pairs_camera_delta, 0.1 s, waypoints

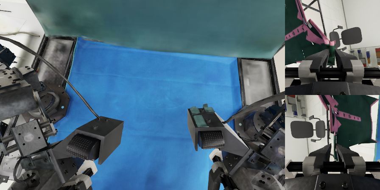R 106 195 294, -46 83 31, 7 -31 95, 10. L -89 200 254, 36 93 4, -25 14 -96, 11. Camera 852, 2 -40 -92

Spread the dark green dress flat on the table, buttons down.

R: position x=+0 y=+0 z=+0 rotation rx=+0.7 ry=-0.3 rz=-0.1 grip=-10 | L: position x=+0 y=-1 z=+0 rotation rx=+0.1 ry=-0.3 rz=-0.2 grip=-11
